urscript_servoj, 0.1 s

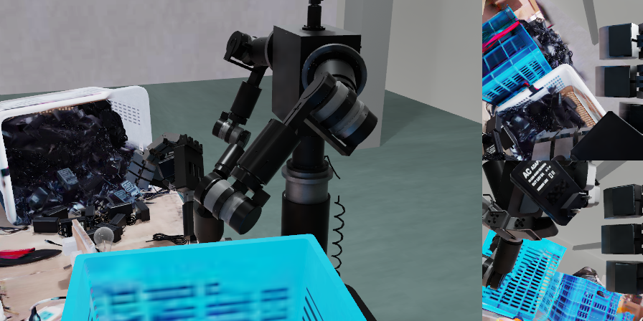R joints 112 -77 -136 -46 57 -62 59, 439 -36 312, -26 95 16, -93 -29 21, 40, tips -112 -65 131, -108 -111 133, -83 -128 132, -60 -147 125. L joints -129 -58 -143 -63 -48 -108 60, 440 57 324, 75 -53 -39, 35 -18 92, 34, tips -108 63 133, -117 122 130, -77 121 128, -54 140 121. Torso joints 59. Base. Camera 514 1534 887, -19 -92 -34, -98 20 0
servoj([1.9558, -1.3525, -2.3663, -0.8024, 0.9996, -1.0796, 1.0218]) # right
rq_move(166) # right
set_thumb([-0.112, -0.065, 0.131]) # right
set_index([-0.108, -0.111, 0.133]) # right
set_middle([-0.083, -0.128, 0.132]) # right
set_ring([-0.060, -0.147, 0.125]) # right
servoj([-2.2561, -1.0052, -2.4943, -1.1057, -0.8430, -1.8903, 1.0397]) # left
rq_move(178) # left
set_thumb([-0.108, 0.063, 0.133]) # left
set_index([-0.117, 0.122, 0.130]) # left
set_middle([-0.077, 0.121, 0.128]) # left
set_ring([-0.054, 0.140, 0.121]) # left
set_torso([0.059])
set_base([0.000, 0.000, 0.0000])

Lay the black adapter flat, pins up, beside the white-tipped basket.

servoj([1.9758, -1.3726, -2.3706, -0.7653, 0.9965, -1.0835, 1.0297]) # right
rq_move(168) # right
set_thumb([-0.112, -0.065, 0.130]) # right
set_index([-0.108, -0.111, 0.134]) # right
set_middle([-0.083, -0.129, 0.132]) # right
rq_move(180) # left
set_thumb([-0.108, 0.062, 0.134]) # left
set_base([0.000, 0.000, 0.0002])
